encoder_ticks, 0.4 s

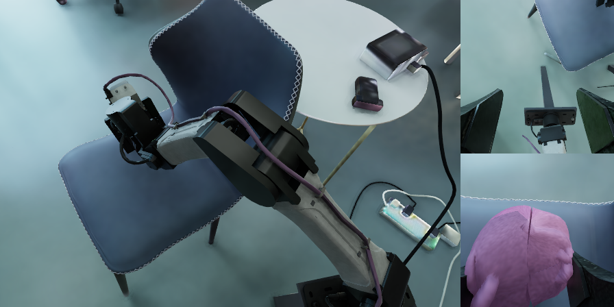R joints 45 150 97 18 22 5, 480 106 534, 81 27 -52, 39 -91 13, 64. L joints 12 87 109 -86 6 10, 280 332 899, 45 -1 -89, 0 -100 1, 87. Camera 31 -6 1162, 47 -16 -87, -19 -98 8
2559,3754,3154,2257,2303,2110,64,2181,3032,3290,1067,2113,2166,87

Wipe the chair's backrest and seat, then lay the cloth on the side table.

2536,3818,3237,2317,2204,2194,58,2181,3032,3290,1067,2113,2166,87
